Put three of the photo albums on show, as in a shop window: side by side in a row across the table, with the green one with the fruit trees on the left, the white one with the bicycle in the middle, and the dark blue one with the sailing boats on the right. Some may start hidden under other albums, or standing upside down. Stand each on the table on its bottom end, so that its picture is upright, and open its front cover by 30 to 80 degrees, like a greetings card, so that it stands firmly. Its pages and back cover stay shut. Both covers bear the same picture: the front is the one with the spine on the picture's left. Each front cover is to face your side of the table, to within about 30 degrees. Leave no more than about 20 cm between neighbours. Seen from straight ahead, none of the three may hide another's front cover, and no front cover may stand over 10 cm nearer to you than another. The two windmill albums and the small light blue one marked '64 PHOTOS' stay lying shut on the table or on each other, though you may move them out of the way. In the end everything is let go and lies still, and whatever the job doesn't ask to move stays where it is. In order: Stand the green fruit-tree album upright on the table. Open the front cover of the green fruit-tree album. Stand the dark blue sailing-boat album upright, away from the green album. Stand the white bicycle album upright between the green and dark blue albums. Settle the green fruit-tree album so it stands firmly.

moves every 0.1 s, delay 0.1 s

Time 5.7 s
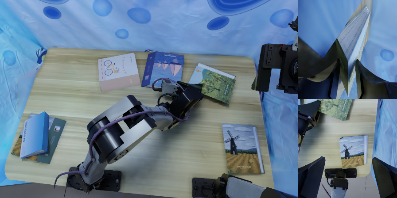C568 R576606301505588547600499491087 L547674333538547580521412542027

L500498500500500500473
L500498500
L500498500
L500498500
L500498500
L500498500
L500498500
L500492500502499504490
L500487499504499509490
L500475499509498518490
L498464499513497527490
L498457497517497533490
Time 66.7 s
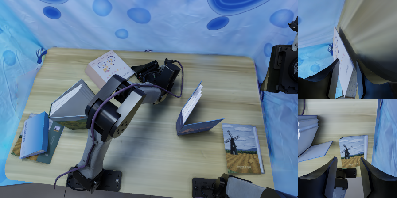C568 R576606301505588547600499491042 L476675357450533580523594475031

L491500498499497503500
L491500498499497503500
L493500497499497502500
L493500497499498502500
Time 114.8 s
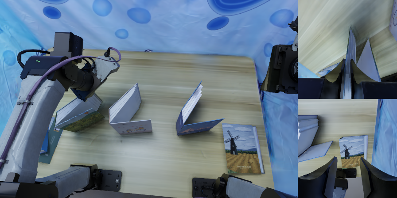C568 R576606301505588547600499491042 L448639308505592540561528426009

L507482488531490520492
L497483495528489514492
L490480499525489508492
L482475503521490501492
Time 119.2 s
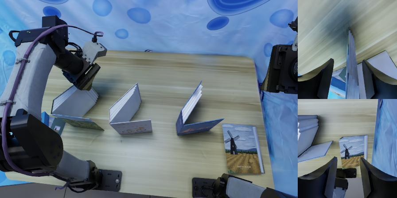C568 R576606301505588547600499491042 L436646325520597517570498429053

L500496502
L500496502
L500490502
L500485502
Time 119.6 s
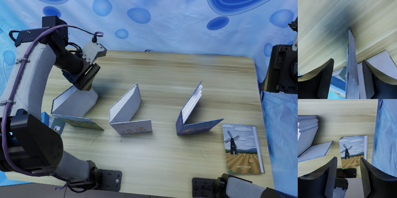C568 R576606301505588547600499491042 L436646325519597517570499429053

L500472502
L501464501
L501459498501497500500
L501460493499493500500
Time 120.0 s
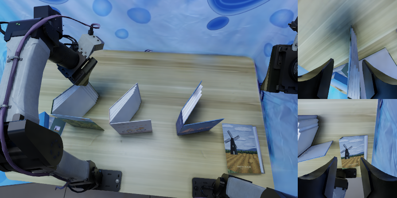C568 R576606301505588547600499491042 L435632327518595524570504429053

L502463484499483498500
L503464479501474497500
L504463473504465495500
L505455471509460495500
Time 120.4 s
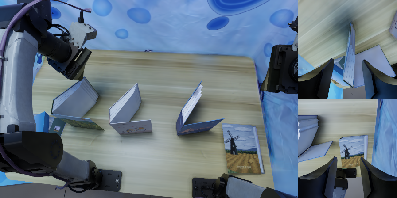C568 R576606301505588547600499491042 L436623321514595528584503447053

L505451472513458494500
L505454475514458492500
L504467483511465492500
L503477490509473493500
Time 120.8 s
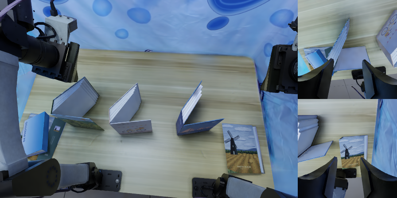C568 R576606301505588547600499491042 L437610312507590542598502480053

L502486497506482495500
L501491501505489497500
L501493503504494499500
L500493503505496499500
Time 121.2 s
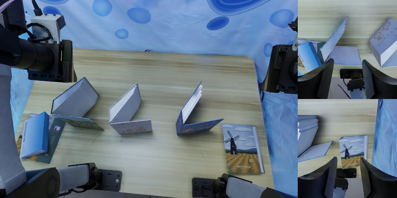C568 R576606301505588547600499491042 L438609311505590543599499490053

L500493504505497500500
L501493504505498500500
L500493504504498500500
L500494505504499500500
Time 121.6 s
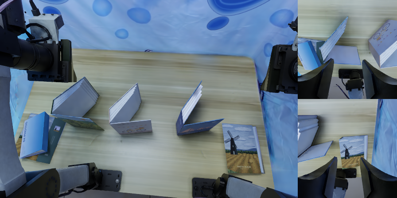C568 R576606301505588547600499491042 L438608311504589544600499492053

L500496505503500500500
L500497505
L500497504
L501498503
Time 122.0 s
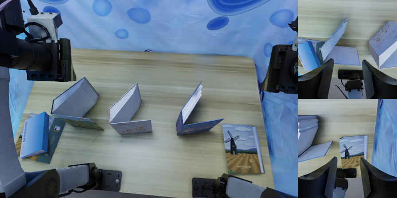C568 R576606301505588547600499491042 L438607312504589546600499493053

L501499502
hold
hold
hold
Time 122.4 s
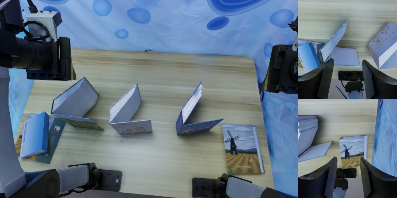C568 R576606301505588547600499491042 L438607312504588547600499492053

hold
hold
hold
hold
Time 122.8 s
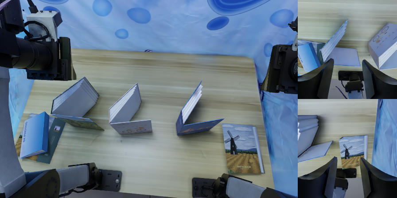C568 R576606301505588547600499491042 L438607312504588547600499492053

hold
hold
hold
hold
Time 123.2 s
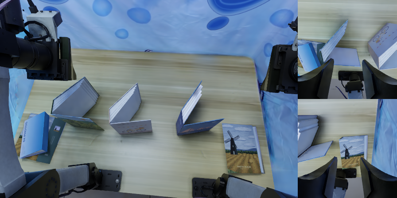C568 R576606301505588547600499491042 L438607312504588547600499492053

hold
hold
hold
hold
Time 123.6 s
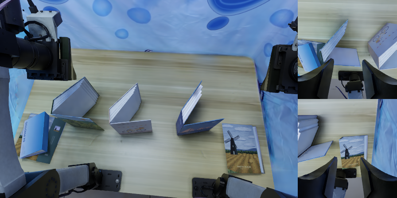C568 R576606301505588547600499491042 L438607312504588547600499492053

done
